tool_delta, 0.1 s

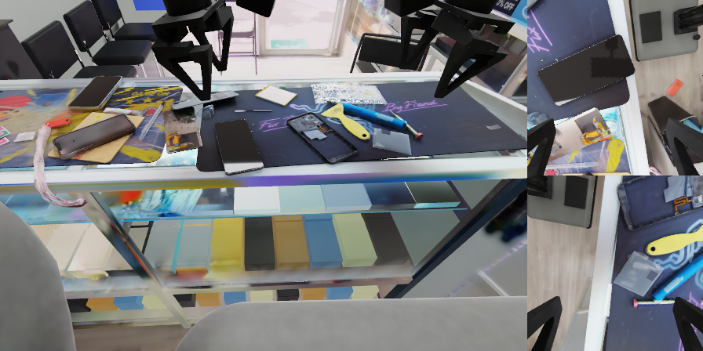R 242 183 380, -17 99 -3, -20 0 98, 89. L -76 183 373, 17 98 -2, -15 0 -99, 89. Base. Camera 356, 0 73 68, 100 0 0

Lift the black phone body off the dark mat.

R500500500 L500500500500500500500 B509504500
